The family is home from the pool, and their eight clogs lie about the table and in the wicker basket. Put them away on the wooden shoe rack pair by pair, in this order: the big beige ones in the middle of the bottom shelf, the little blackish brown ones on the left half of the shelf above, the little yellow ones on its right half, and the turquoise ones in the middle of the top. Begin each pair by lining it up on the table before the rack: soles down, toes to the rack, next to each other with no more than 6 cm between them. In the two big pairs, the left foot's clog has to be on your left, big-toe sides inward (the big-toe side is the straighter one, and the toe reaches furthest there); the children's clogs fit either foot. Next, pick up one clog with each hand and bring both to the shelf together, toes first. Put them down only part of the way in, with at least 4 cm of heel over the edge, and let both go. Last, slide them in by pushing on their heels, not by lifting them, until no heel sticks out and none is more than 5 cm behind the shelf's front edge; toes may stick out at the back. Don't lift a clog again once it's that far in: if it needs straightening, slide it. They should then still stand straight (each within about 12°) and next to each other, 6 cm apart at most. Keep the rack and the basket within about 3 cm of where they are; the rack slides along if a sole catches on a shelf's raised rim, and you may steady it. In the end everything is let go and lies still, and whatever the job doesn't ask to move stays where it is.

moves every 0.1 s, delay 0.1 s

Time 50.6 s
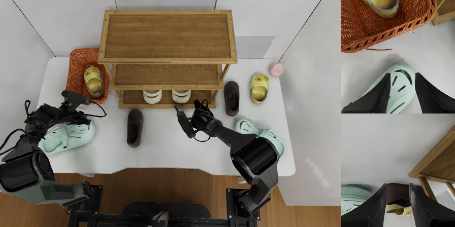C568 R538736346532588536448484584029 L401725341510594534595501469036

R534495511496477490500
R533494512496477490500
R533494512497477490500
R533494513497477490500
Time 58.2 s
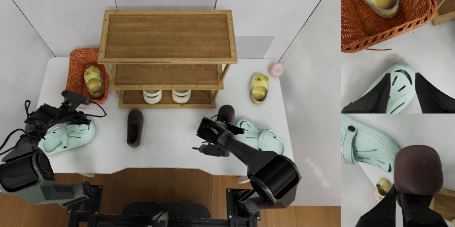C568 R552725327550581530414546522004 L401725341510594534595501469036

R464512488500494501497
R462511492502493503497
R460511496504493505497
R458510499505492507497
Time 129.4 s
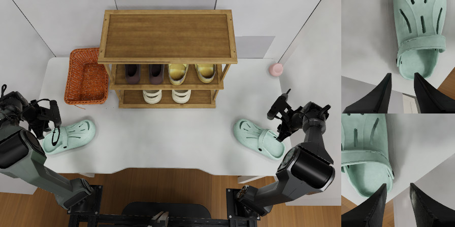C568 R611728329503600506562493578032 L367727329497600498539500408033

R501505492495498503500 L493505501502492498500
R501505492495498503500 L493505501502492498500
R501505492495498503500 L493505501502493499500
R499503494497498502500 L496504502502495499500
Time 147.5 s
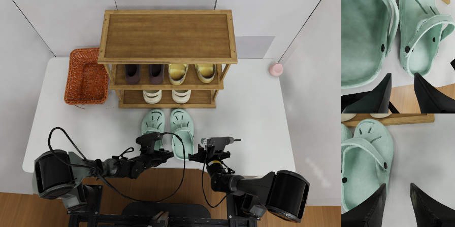C568 R529736313482572567598515510033 L488736304545581538585448507033

R491493497507503498500 L465494509522495511500
R491493497506503498500 L464494509521495513500
R492493497506503498500 L464493508519496515500
R493493496506502498500 L463493507518496516500
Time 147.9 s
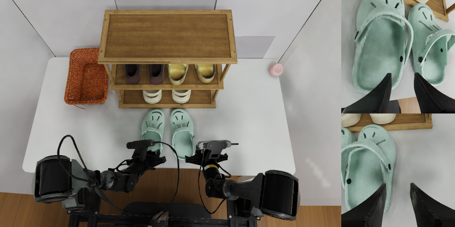C568 R527734312486568572599511509033 L478734305535574558591458499033

R494495498504501499500 L473496506512497512500
R495495498503501499500 L475497505511497512500
R494496498503501499500 L476497504511498512500
R494495497503501499500 L475497503511498513500
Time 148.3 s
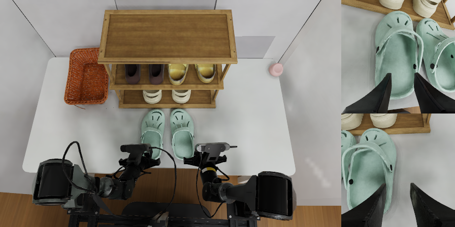C568 R527733311489565576599509508033 L471732307525568569595470496033

R495496498 L480498504507498510500
R496497499502500500500 L483498503506498509500
R496497499502500500500 L484499503506498508500
R495497498 L484499502506498508500
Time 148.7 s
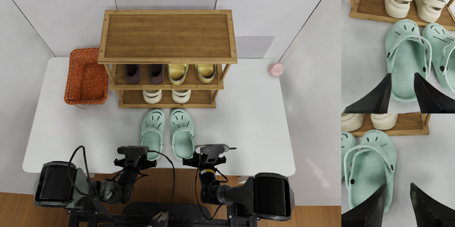C568 R526732310490563577599507507033 L466731307518564574598479494033

R495497498502501500500 L483498503506498508500
R495497498 L484498503505499508500
R496497499502501500500 L484498503505499508500
R496497499 L486499502504498507500
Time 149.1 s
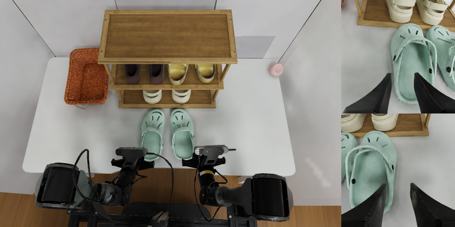C568 R526732310491562578600506507033 L463730307514561578599485493033

R496498499 L489499502503498506500
R496498499 L491500502502498504500
R496498500 L493500502502499503500
R496499500 L494500502502499503500
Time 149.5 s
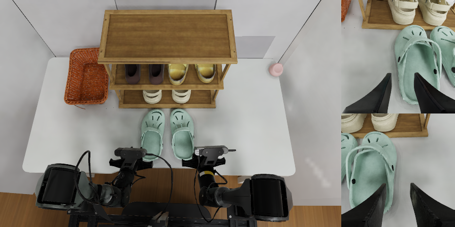C568 R526731309491561579600506506033 L461730307512560579599489494033

R497499500 L494500502502499503500
R498499500 L495500501
L497501501
hold
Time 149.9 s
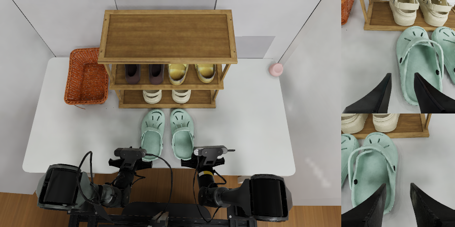C568 R525731310491561579600506506033 L460730308510559580599491494033

hold
hold
hold
R493509504501498500500 L505513504499501501500
R487518509501496500500 L511526507498501502500
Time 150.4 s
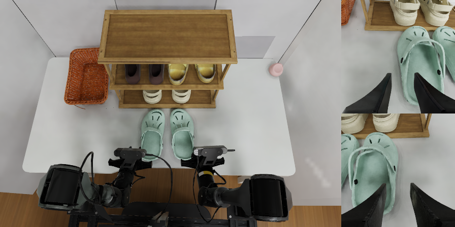C568 R525732310491561579600505507033 L460731308509559580600493494033

R484521510500495501500 L515531508498502501500
R486524511499496502500 L517532507497502499500
R489527510499497501500 L515531508498502497500
R493527509 L513527507498501497500
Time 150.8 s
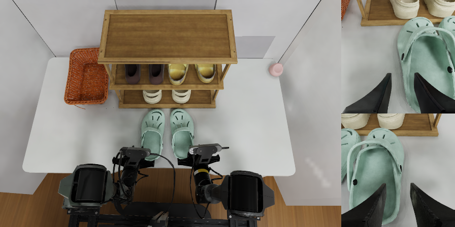C568 R521739313488560579599504511033 L461741311507560580600498493033

R494524509 L511523506498501497500
R496518508 L511513504499501497500
R497515507 L508505503500500496500
R498509505 L507501502500500497500
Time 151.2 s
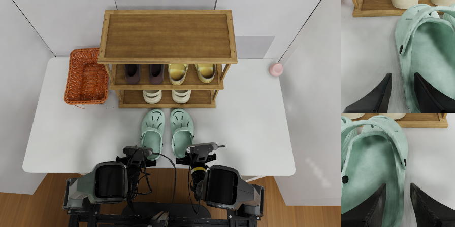C568 R519746315488561579599504512033 L462747312508561579600497492033

R499504503 L507499501500500497500
R500501502500500501467 L506499501500500497466
R500501501500501501467 L506500501500500498466
R501501501500501501482 L505500501500500498481
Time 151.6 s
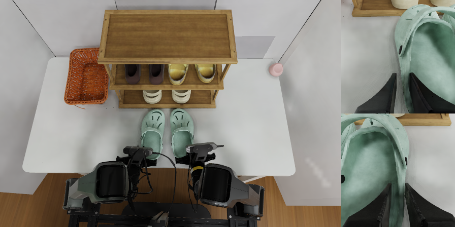C568 R519748316488560579599505512013 L463747313508561579600496492013

R500500501500500501493 L504500500500500499494
R499500501500500501494 L503500500500500499495
R500500500500500500494 L502500500500500499495
R500490500 L500490500
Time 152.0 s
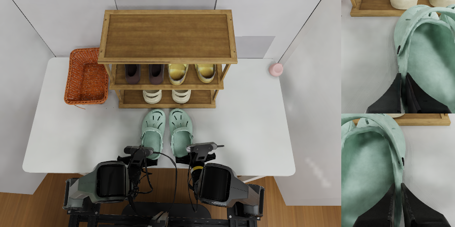C568 R519748316488560579599505512007 L464747313509561579600495493006

R500480500 L500480500
R500472499 L500472500
R503469499 L497469500
R504480499 L495479499
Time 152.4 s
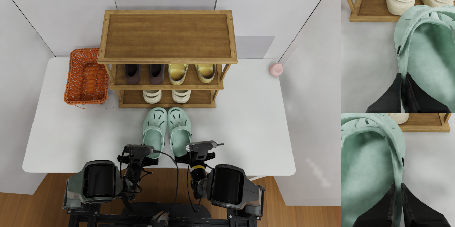C568 R518742316486560579599506513007 L465741313511560579599493492006

R504490498 L495490499
R502497498 L496497498
R501498498 L497498498
R501498499 L497498498
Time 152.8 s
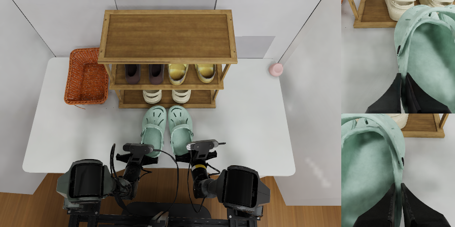C568 R519738316488560579599505512007 L465737313510560579600494492006

R501498499 L497498499
L497499499
L497500499
L498500499
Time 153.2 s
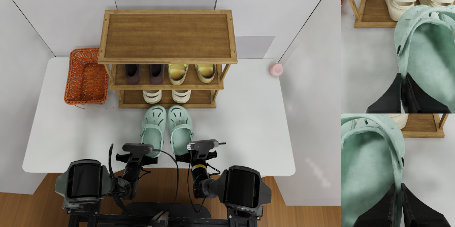C568 R519738316487560579599505512007 L465737313510561579600494492006

hold
hold
hold
R509492508497495501494 L496491509497507499495
R517482516495490502494 L492481518494513497495
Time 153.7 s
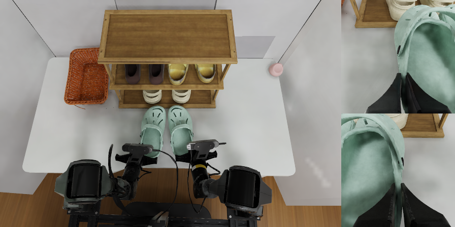C568 R519737317487561578599506512007 L464736313510561579599494492006

R522472520497486502494 L488471522495519496495
R523467518499483502494 L489465521498523495495
R520460513503482501494 L491459515502524496495
R519456509505482500494 L492454511505523497495
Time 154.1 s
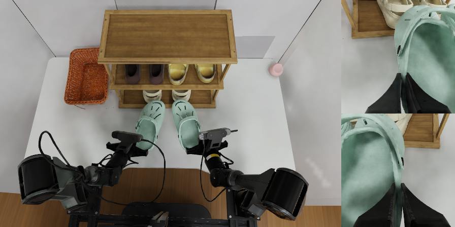C568 R527728323475563574597512523007 L458727320527564572596486477006

R516451504506484498494 L492449506507521500495
R514447501506486496494 L492445503508518503495
R511440499505489494494 L492438502507514505495
R510433499506492494494 L492432502507511506495
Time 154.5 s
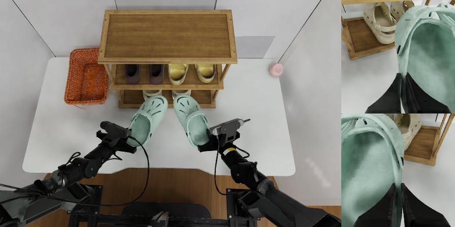C568 R533713324462559572592512538006 L455711322543559568589485457006

R510430497505496494494 L491429500506506506495
R511430496503500494494 L489429498505502506495
R511430495503503496494 L487429498504497504495
R509429494503504498494 L489428498504496502495
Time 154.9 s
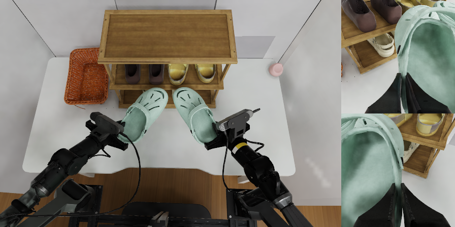C568 R535691323461558572589504545006 L453689321546558567585493448006

R504427494503504500494 L492426498504495500495
R502426496503505502494 L493425499504495499495
R499427505502508502494 L495427508502491498495
R497430514500511502494 L496431517500487499495
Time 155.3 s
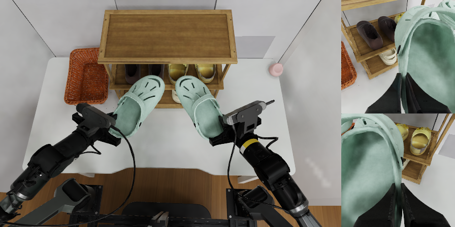C568 R536668321464556575591502542006 L451665320543556571587495451006

R493446526499513501494 L500448527498483500495
R491463533497514499494 L503465534497481502495
R488477539498514498494 L507479538497481502495
R485484541498515498494 L510485539498481502495
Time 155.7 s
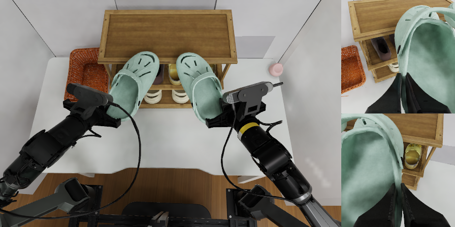C568 R533651328473557577595503531006 L452649327531558575594494466006

R484488541499514499494 L511487538499482501495
R484488540501514499494 L514490538500483499495
R484489541502513499494 L514489538502483497495
R484490539502513499494 L515490536502484496495
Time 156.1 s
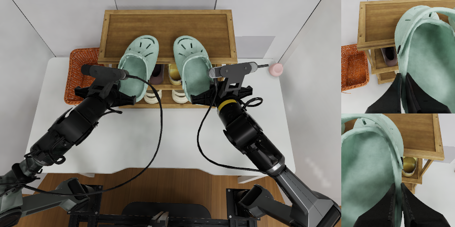C568 R526649343488560579599501515006 L458648341515561578599495486006

R487494540502511500494 L512494538502487496495
R490497540502509500494 L509497539503490497495
R496501537502506500494 L503502538503493498495
R501504534503504500494 L500504536503495498495
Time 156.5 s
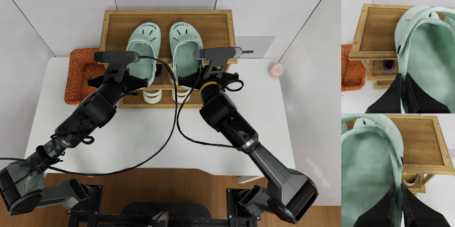C568 R520651354495561579600499506006 L462650351508562578600492496006

R503507526503502500494 L499505527504497499495
R500507519504501501494 L500507518503499498495
R500504511503500501494 L500504511503499498495
R500501507 L500501508
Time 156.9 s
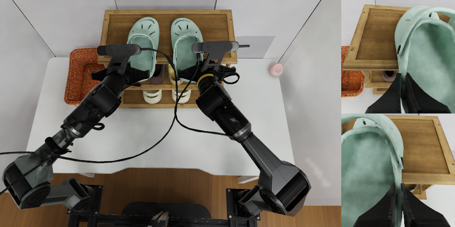C568 R521654360496560580600499505006 L462653357507560579600491498006

R501500506502501500528 L499500505501499500529
R501500505501501500528 L498499504501499501529
R502500505501501500520 L498499504501499501520
R503501504 L498500504
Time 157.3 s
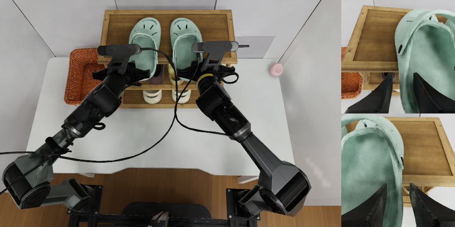C568 R521654360495559581600501505032 L462653358508560580600490498032

R502488498 L497487499
R501475491 L496474493
R499469481504499501500 L498469482502500501500
R496469472507497504500 L503473473504502501500
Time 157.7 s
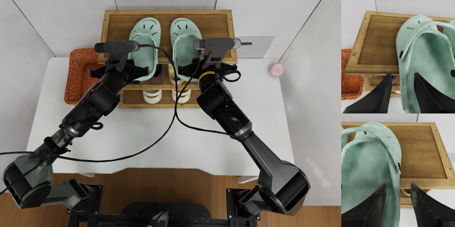C568 R521649360496558582600501504034 L462648357507558581600490499033

R492485466510495506500 L509489466506504501500
R490499464511494506500 L512500463509504500500
R489506469510494506500 L510507468508503500500
R491511475508495503500 L508511475507502501500
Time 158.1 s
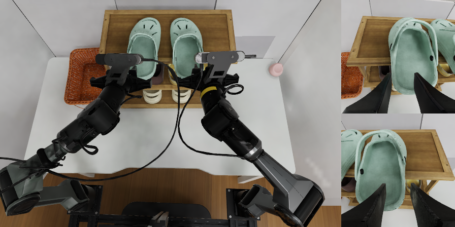C568 R519646349489549586599505510034 L466645346511553584599492493033

R494512480506497500500 L505510480506501502500
R496512483504499498500 L503509484506501503500
R498507489 L500505490504500502500
R499506492502500498508 L498505493503499502509
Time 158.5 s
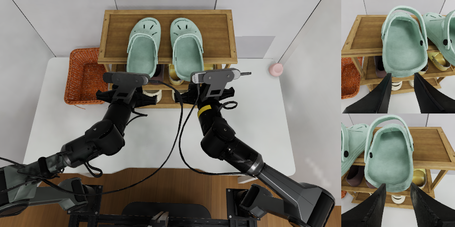C568 R516650343485544589599504515034 L469649340512548587599495489033

R500507493502500498508 L497506495503499502509
R501508494502501498500 L497507495503499502500
R500507494502501498500 L497506496503499502500
R501506494 L498505496503499502500
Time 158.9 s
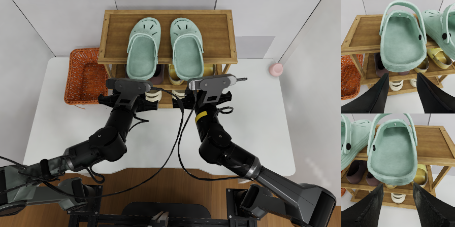C568 R515654341485542590599502516041 L470652338512545588599498488041

R502505494501501498500 L498504496503499502500
R503506494501501497500 L498504496503500502500
R503504496501501497500 L497503497
R504502497 L496501498
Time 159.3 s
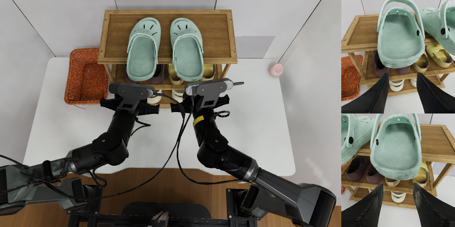C568 R514656340485541590599500517041 L470654337512543589599500487041

R505500498 L497498499
R505499498 L497497499
R505499498 L497497499
R505499498 L497498499
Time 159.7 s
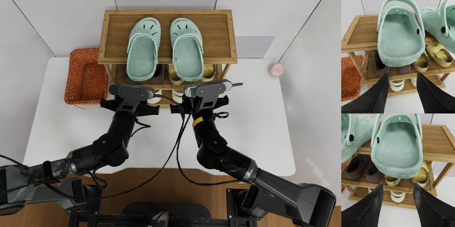C568 R513656339485541590598499517041 L470654337512543590599500487041

R504499499 L497499500
R503500500
hold
hold
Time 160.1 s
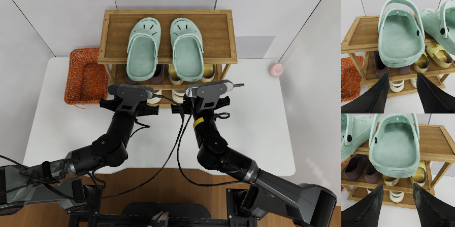C568 R515656339487541590599498515041 L470654337512542590599500487041

hold
hold
R499500510499498500500 L499503510498501501500
R498500519497495500500 L497505519497503501500
R495500532498496500500 L499504531497503501500
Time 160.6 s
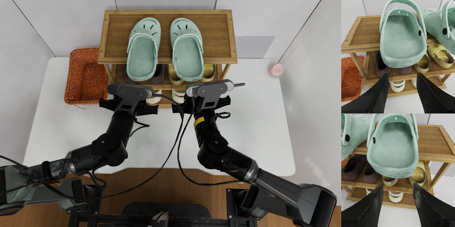C568 R516656341487542590599498516041 L468655339510543590599501488041

R490499540499496501500 L505501538498503499500
R489499538 L509499536
R490499538500498501500 L510500536500501499500
R492499535501499500500 L509500534
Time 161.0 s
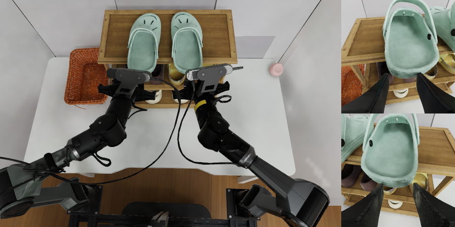C568 R515656352485543589598498518041 L467655349511544589599501487041

R493499532 L508500531
R493499528501500501500 L508500526
R493498521 L507500518
R494499517 L507500516500501498500
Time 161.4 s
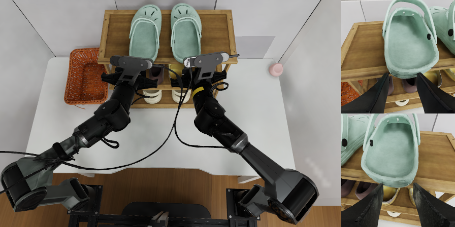C568 R514656361486542590599498516041 L468655358510544589599502488041

R495498516 L506500514
R495498515 L506500514
R495498514 L506500513
R495497513 L506499512
